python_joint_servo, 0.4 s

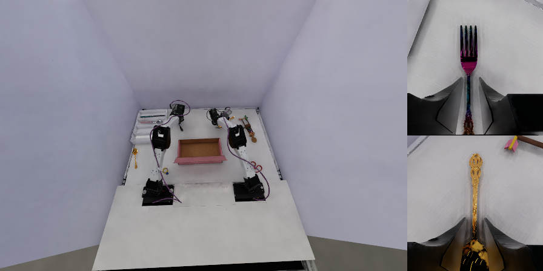R joints 21 152 124 -33 57 58, 580 -219 19, 55 -69 -48, -79 -61 -2, 26. L joints -15 144 117 -24 -28 -30, 601 217 32, 66 32 -68, 44 -90 1, 23. Camera -167 16 957, 54 -3 -84, -3 -100 1
right.servo_j([0.362, 2.653, 2.160, -0.578, 0.994, 1.005])
right.gripper.move(0.026)
left.servo_j([-0.267, 2.515, 2.050, -0.420, -0.490, -0.527])
left.gripper.move(0.023)

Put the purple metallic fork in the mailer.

right.servo_j([0.365, 2.644, 2.160, -0.581, 0.999, 1.009])
right.gripper.move(0.025)
left.servo_j([-0.267, 2.515, 2.032, -0.424, -0.486, -0.518])
left.gripper.move(0.022)
